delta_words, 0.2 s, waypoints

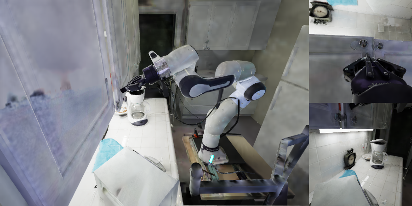R -137 234 592, -88 45 -11, 13 1 -99, 0. Camera 999, 0 45 89, 100 0 0

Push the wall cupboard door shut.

R left 13 up 4 near 3 tipnear 1 cw 1 tipleft 1
